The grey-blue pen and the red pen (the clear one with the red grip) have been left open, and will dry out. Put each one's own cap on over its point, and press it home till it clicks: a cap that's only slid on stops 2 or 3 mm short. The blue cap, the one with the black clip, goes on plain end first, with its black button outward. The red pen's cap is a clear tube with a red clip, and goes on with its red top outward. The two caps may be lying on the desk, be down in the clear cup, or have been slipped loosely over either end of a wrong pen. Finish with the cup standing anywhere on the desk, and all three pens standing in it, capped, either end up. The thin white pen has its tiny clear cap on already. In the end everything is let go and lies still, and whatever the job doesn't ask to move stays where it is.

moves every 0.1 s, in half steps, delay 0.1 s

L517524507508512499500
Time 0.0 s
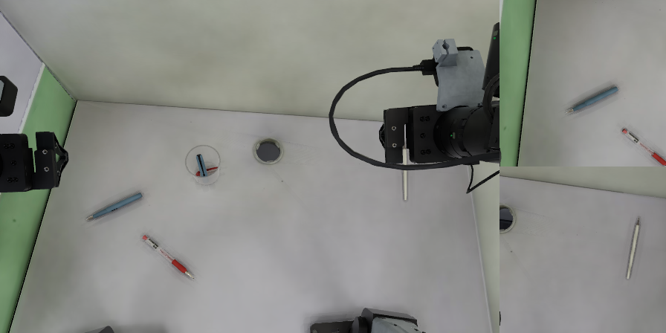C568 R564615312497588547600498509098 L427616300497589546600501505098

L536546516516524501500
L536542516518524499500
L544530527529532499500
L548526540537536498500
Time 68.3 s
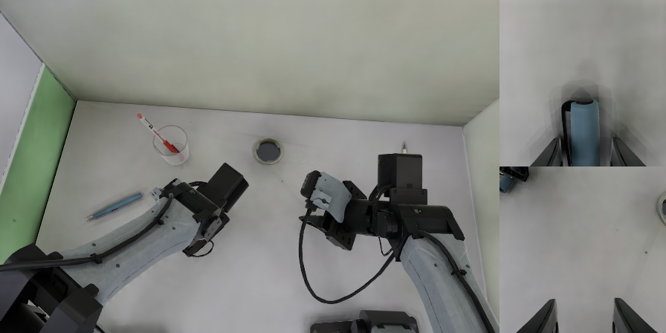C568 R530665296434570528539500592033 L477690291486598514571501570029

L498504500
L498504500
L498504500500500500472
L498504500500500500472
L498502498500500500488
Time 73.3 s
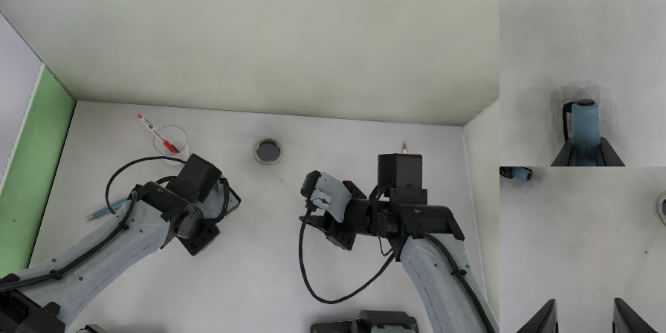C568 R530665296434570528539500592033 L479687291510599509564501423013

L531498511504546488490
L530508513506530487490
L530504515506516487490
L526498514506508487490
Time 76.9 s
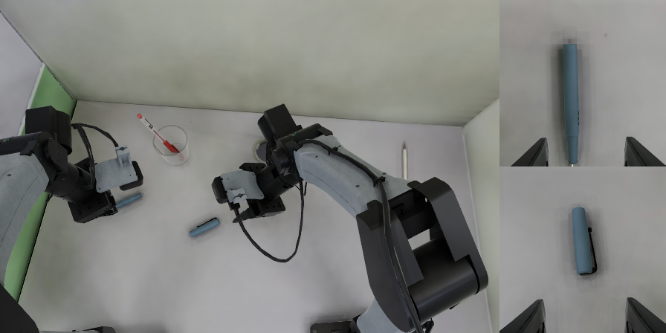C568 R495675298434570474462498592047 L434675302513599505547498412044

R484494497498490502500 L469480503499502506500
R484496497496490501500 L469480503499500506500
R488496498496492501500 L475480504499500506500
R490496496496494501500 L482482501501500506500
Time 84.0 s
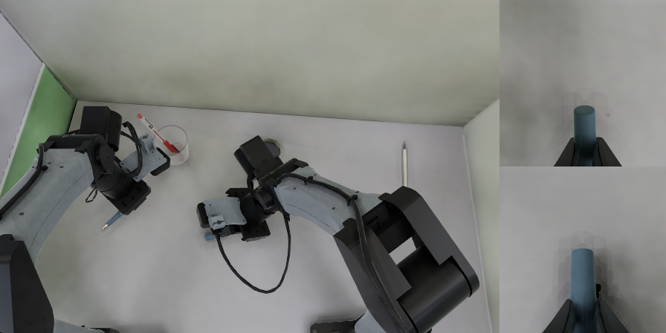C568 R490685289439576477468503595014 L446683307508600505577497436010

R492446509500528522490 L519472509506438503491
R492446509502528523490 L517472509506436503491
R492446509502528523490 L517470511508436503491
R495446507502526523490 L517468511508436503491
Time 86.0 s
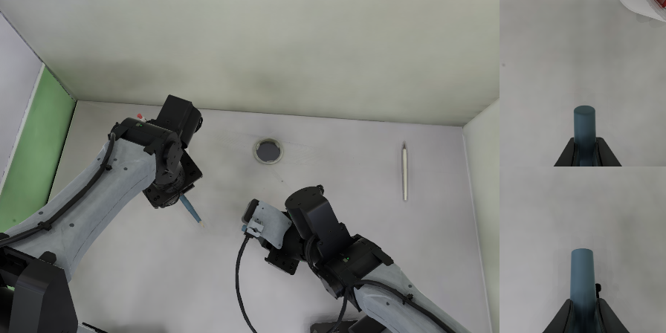C568 R509676287442576529542497591014 L468675307495600507577499563010

R466460509505510521490 L503484507503460507491
R462458510507512521490 L507484507503460507491
R459456516508512524490 L505484507501460506491
R457454517508512524490 L505484507501460506491
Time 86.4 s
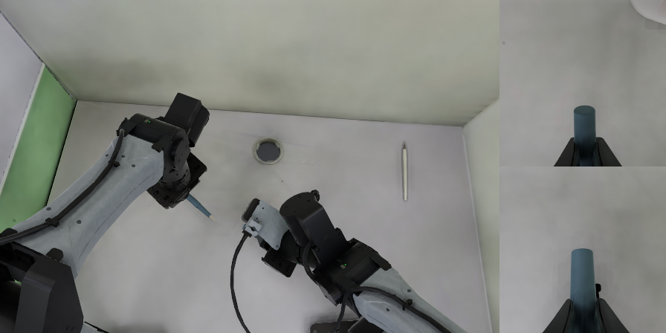C568 R509677287445577534549497587014 L470674307494600505564500576010

R461456516506508523490 L499486504503470507491
R462456512506502523490 L493488503503480507491
R464458510506498523490 L489488502503490507491
R462458508506494523490 L489488504503494507491
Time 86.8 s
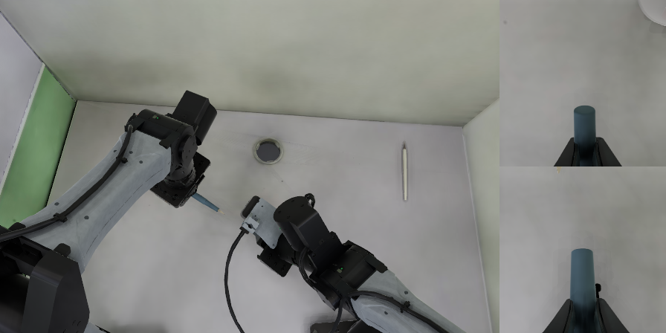C568 R508677289448576539556496583014 L472674307493600504554500584010

R461458506506492523490 L489490504503496507491
R459458504506490523490 L489488506503498507491
R461460502504490523490 L491490505
R467466501503490519490 L493492505
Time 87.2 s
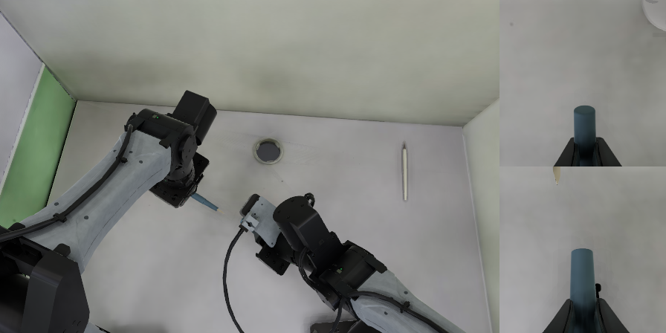C568 R507675290446574540556496583014 L471673307491600504552501585010

R478472500502492514490 L496496501
R486480500503496509490 L498496502
R491486503
R497492504
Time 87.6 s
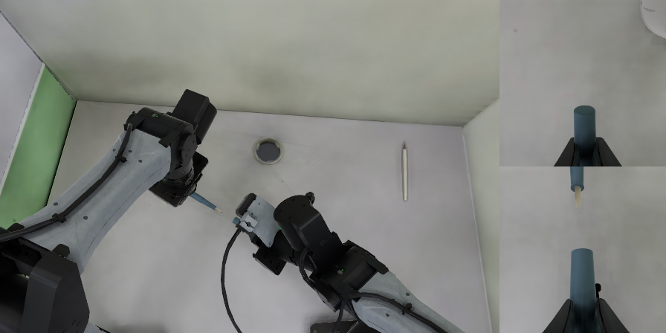C568 R504672289440570539553499585014 L470673308490599505552501585010

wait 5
L507500497
L513502496
L513502496
L515502494500502500491
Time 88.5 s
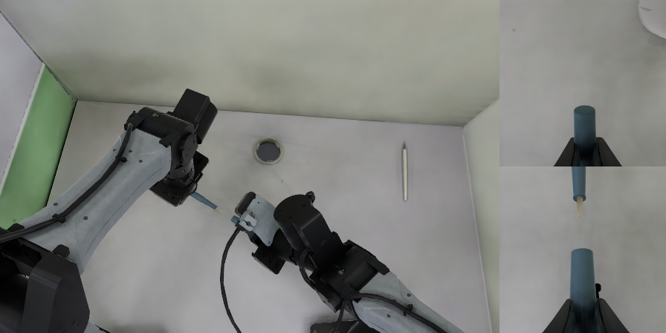C568 R503671290439569539553499585014 L471672308490599505552501585010

L517502495
L515502494
L511502498
L504502499
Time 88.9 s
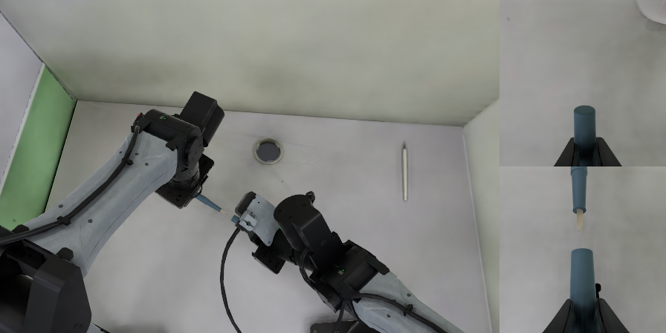C568 R503671290439569539554499584014 L473672307490599505554501584010

hold
hold
hold
hold
hold
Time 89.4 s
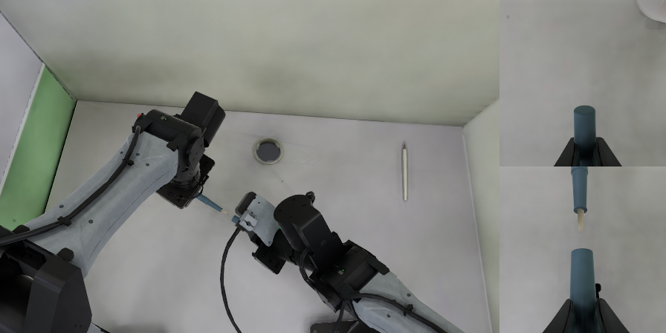C568 R504671290440569539554499584014 L473672307490599506553501585010

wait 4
L500506500500502502491
L502510502
L500510502
L500506502
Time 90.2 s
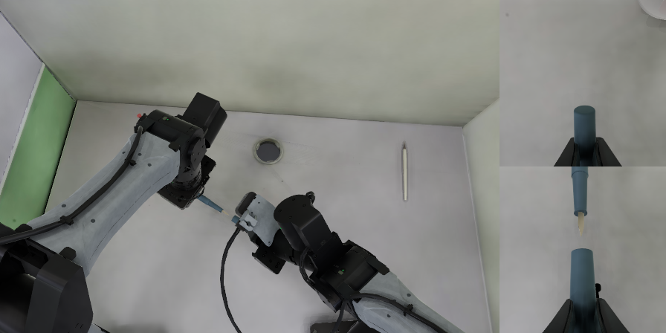C568 R504671290440569539554499584014 L474673307489599505553501585010

L500504502
L500504502
L500504502
L500502502
L498504502
L498504500
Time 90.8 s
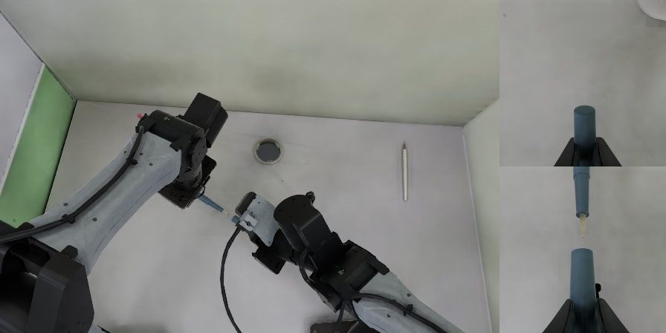C568 R504671290440569539554499584014 L474673307489599506553501585010

hold
L498504498
L497504495
L497502495
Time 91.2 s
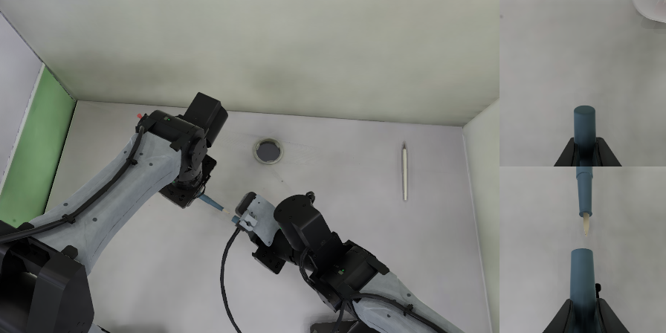C568 R504671290440569539554499584014 L474673308489599506553500585010

L499502496
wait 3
L498498498
L498498498
L498498498
L503498494
L508498491
L512498490
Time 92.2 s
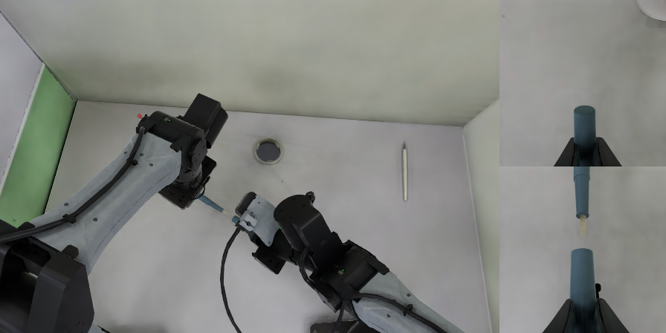C568 R504671290440569539554499584014 L474674307489599506554501584010

L514496488
L514496488
L516496488
R498496502 L516496486
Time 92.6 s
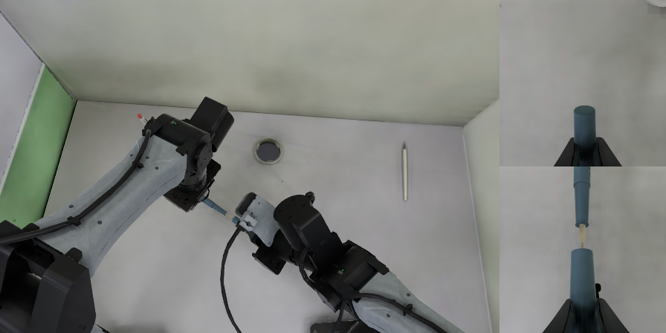C568 R504672289440570539554499584014 L476674306489599506555501584010

R497496504 L514496486
R497496504 L508496489
R498496502 L505496493
R498496502 L505496495
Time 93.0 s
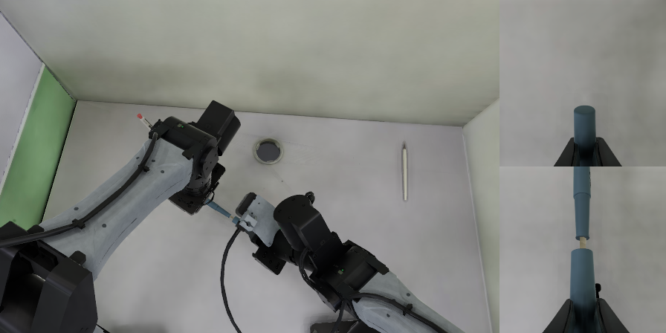C568 R504672289440570539554499584014 L478674305489599506554501584010

R498496502 L503496496
R498496502 L503496496
R498496502 L503496496
R498496502 L503496496
R498496502 L500496498
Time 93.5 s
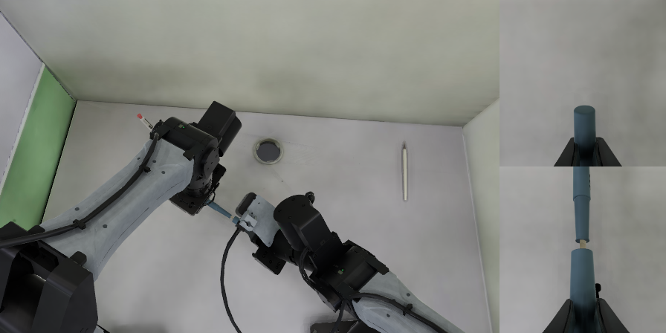C568 R504672289440570539554499584014 L478674304489599505554502584010

R498496502 L500496498
R498496502 L500496500
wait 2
L507498495
L514498490
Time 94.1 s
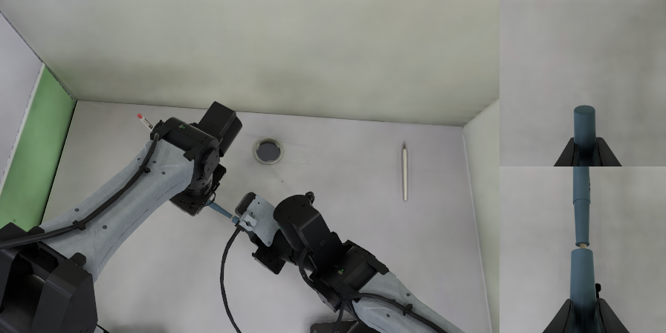C568 R504672289440570539554499584014 L478674304489599505553501584010

L518498487
L520498487
L518498487
L516498488
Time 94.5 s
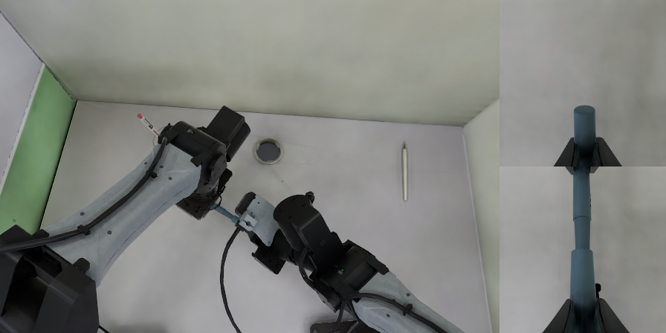C568 R504671290440569539554499584014 L481673302489599506554501584010

L514500490
R495500503 L511500492
R491500505 L511498492
R487500508 L511498492
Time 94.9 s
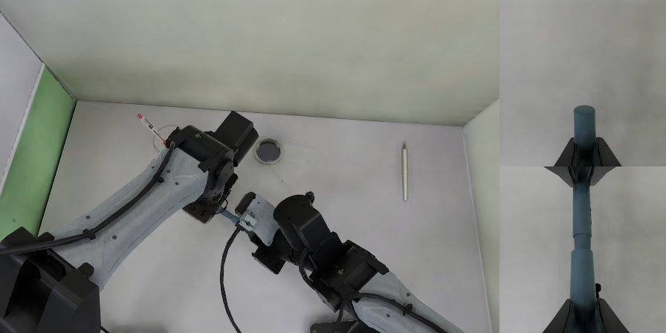C568 R503671290440569539554499584014 L484673301489599506553501585010

R484500510 L513498492
R489500508 L511498496
R493500507 L515500496
R497500506 L517500495
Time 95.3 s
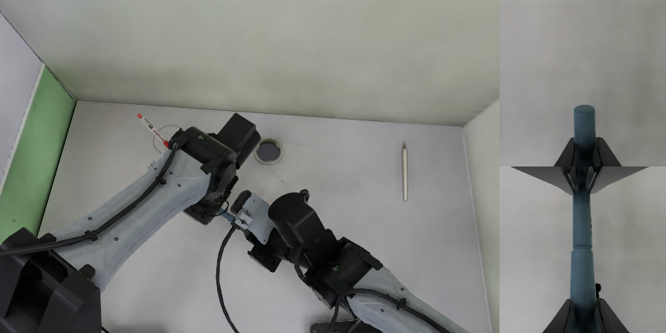C568 R502671290439570539553499585014 L483673300486599506553502585010

R497500506 L519500495
R497500506 L519500495
R497500506 L519500495499502494491
R499500506 L517500495
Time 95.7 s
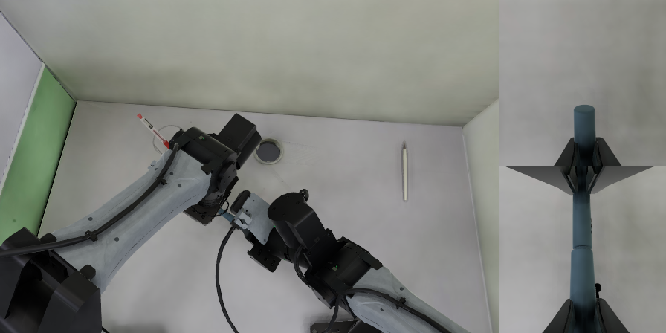C568 R501671290439570539553499585014 L483673300486599507553502585010

R499500504 L515500496499502494491
R499502504 L515500496499502494491
R499500504 L515500496499502494491
L515500496497502493491
L515500496497502493491
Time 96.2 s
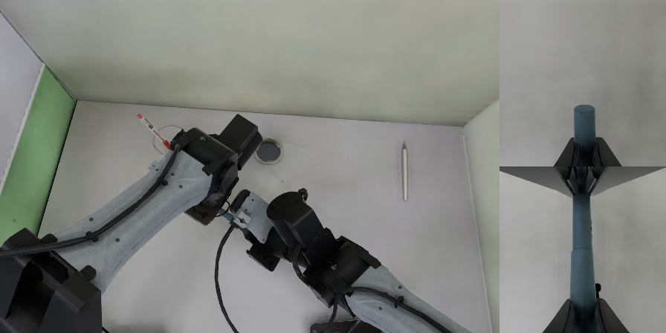C568 R501671291439570539553499585014 L483673300485599507553502585010

L515500494497502493491
L515500494497502493491
L515500496497502493491
L515500494497502493491
L515500494497502493491
R507500497500500500521 L511500498497502493491
R513500492500500500521 L508500499497502493491
R524500488500500500517 L502500502497502493491
R536504477 L474498520
R544510468495498495500 L459498530507496507491
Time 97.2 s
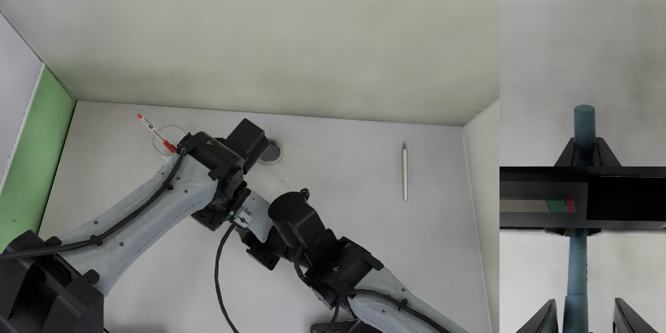C568 R501668292438566542554498584033 L488674297492600503556502583010

R549522457489496492500 L450498535507494509491
R564526443486496488500 L450498535509494509491
R576522433484494487500 L453498531508496511491
R591528450482506487500 L455486539512498516491
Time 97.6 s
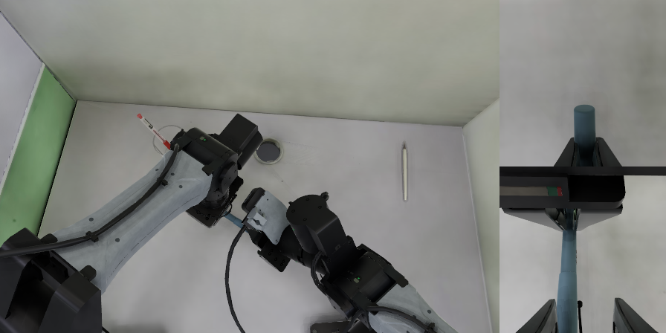C568 R506663290437563546556496583033 L487674299494600503555501583010

R600544467480516487500 L454474545515498521491
R593558478476520486500 L451468551518498525491
R590562480476522488500 L446464558520498529491
R588558482477522490500 L442466556519498533491
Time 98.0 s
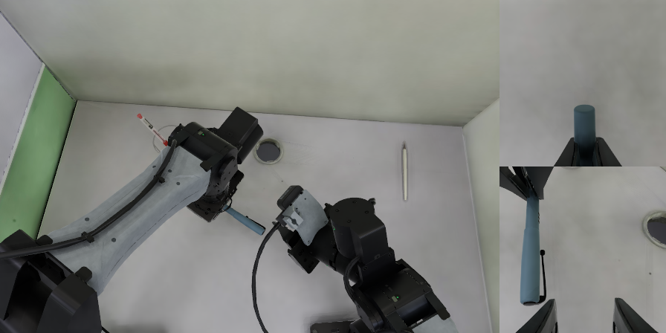C568 R520660292444562555567495574033 L487670302493599507557498582010

R580552482481522493500 L441470553517498535491
R577548484481522495506 L441472553516498537491
R575546486482522497506 L439474553516498539491
R569546485480520499500 L439474551514498537491
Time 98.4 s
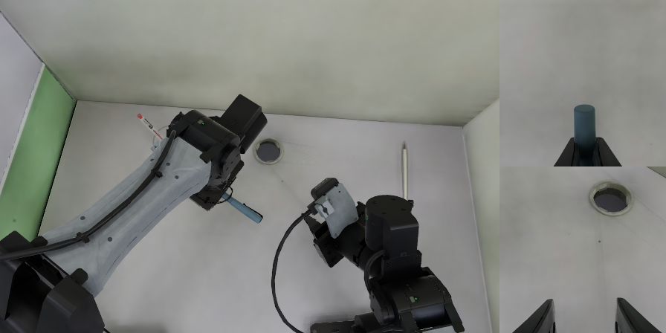C568 R535661296456564563580494560037 L485665307486598514558496582010

R567542488482520501500 L439472553516498537491
R564540490484520501500 L439470553516498537491
R560534491485520504500 L441472551516498537491
R559528495487520504500 L441468553516498539491
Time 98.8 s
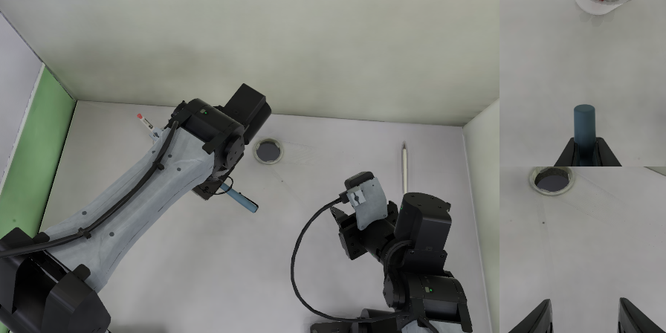C568 R549664299470567568590495544039 L483660312479596520559496581010

R561522502491522505500 L441466555516498539491
R558516505493520503500 L441468553516498537491
R561508512497522504506 L441468553516498539491
R564504516499524504506 L439466553518498539491
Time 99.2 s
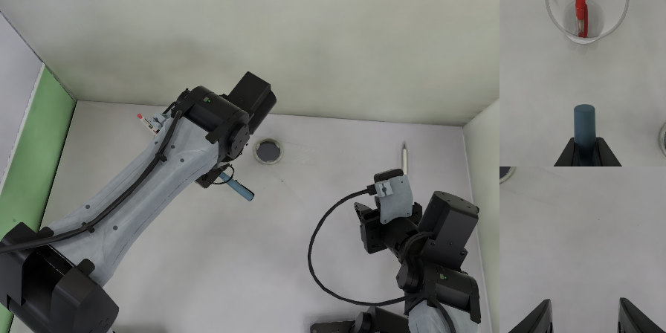C568 R561667301481570569596497529040 L482656317473593526560496580010

R560504516499524504500 L441466553516498539491
R562504518499526504500 L441464553518498539491
R564504518499528504500 L441464553518498539491
R566504517498530502500 L441464551516498537491
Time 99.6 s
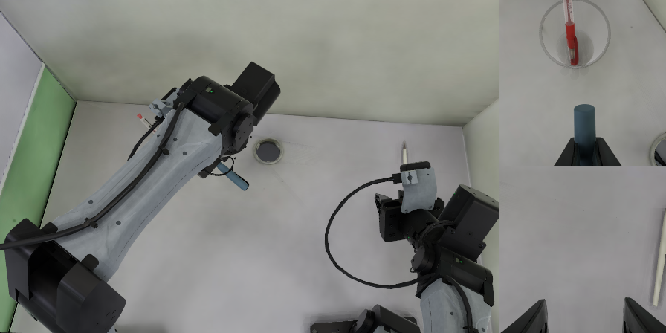C568 R573667305491570571599498514044 L480651321466589531562496579010

R545502507498522502500 L444472544513498534491
R538504504498518502500 L447476542513496532491
R533506499497518504500 L447478538511496532491
R533512499495518505500 L447480538511496530491
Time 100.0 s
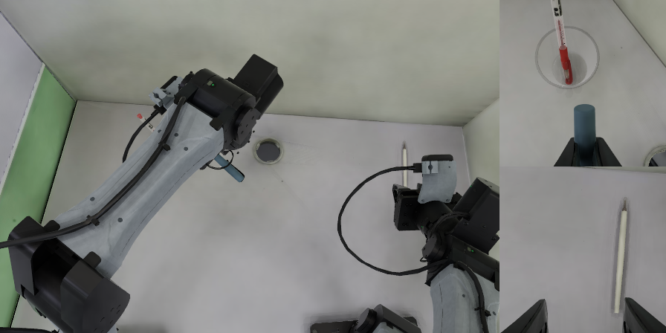C568 R581667309500569572600497502044 L479648324461585536563496577010

R527510496495516505500 L449480538511496530491
R523510496495512505500 L450480536512494528491
R519508495495512505500 L452482535512494526491
R515510492495510505500 L452482535510494526491
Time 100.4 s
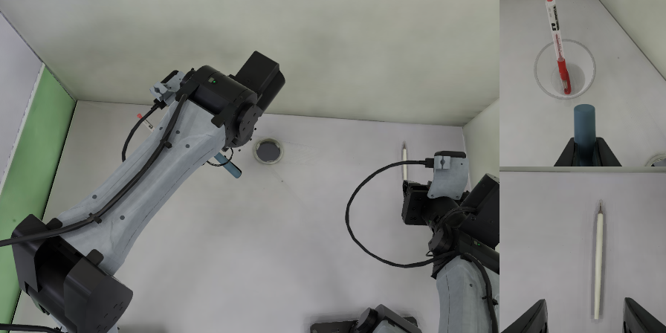C568 R586667311505569572600498495044 L478646326459583538564497576010

R513510492495510505500 L452484533510494526491
R514512490495510505500 L454482535510494526491
R509512491495508505500 L453484531510494526491
R504512488495506503500 L453486529508494524491
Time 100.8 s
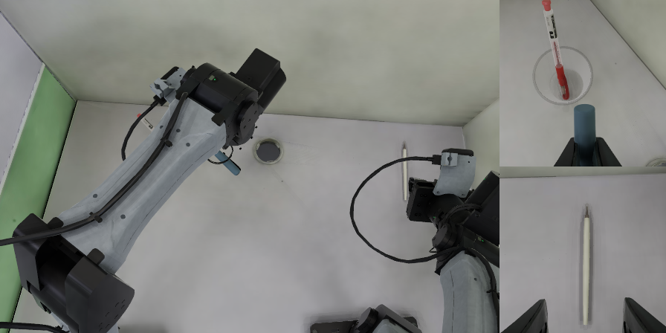C568 R589667312508569572600498491044 L478645327458582539565497576010

R500512488495504503500 L453490527508494524491
R498512486493502505500 L455490527508494524491
R496512485493502505500 L455490527509494522491
R494514485493500505500 L455490527509492522491
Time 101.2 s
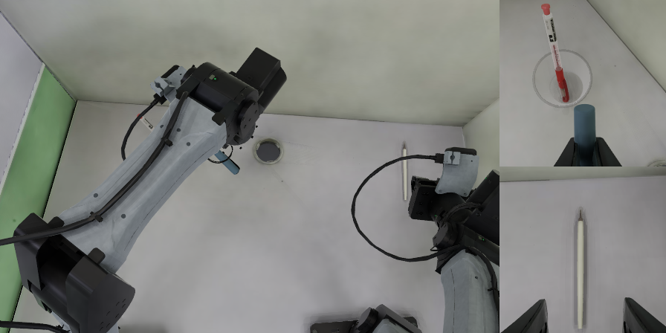C568 R590666312510568572599497489044 L478645327457581540565498576010

R492514485493500505500 L460490524507494519491
R492514485493500505500 L469490519507494517491
R492510489495500503500 L480488511506496513491
R493506493 L489488506505498509491
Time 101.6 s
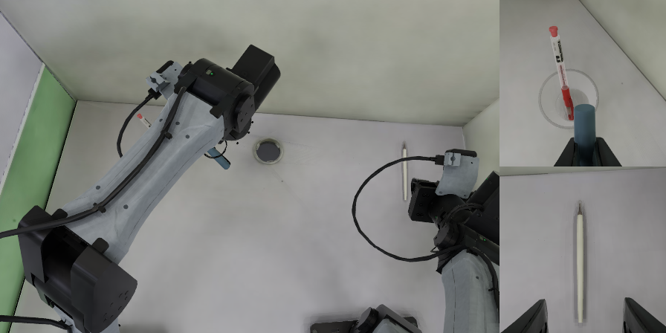C568 R590667311509570571599498488044 L473645330451577540563501577010

R495504495 L493492503
R496504497 L496498499
R496504497
R496506497
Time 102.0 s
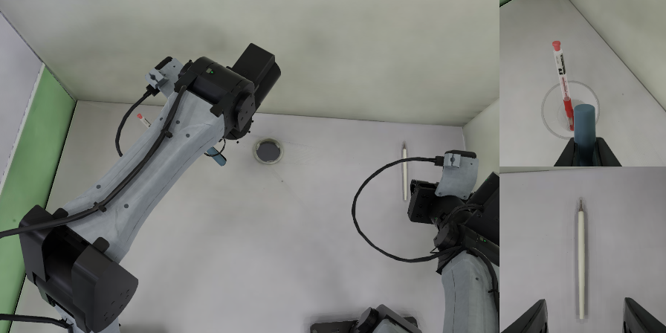C568 R590667310509571570599499488044 L472643331448575541563501578010

R498504498
hold
hold
hold
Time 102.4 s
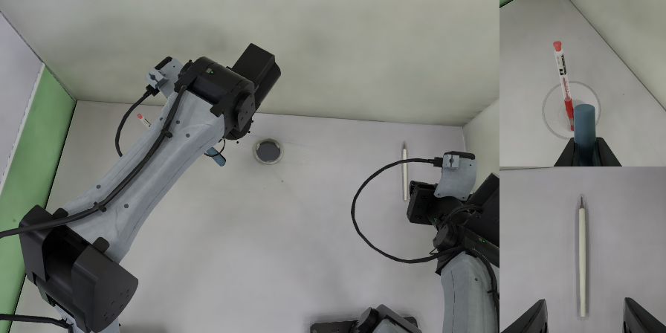C568 R590668310509571570599499488044 L472643331448575541563502578010

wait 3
L485496508509494509491
L467488517515490523491
L449482526523484534491
L440478531526482541491
L436472532529480545491
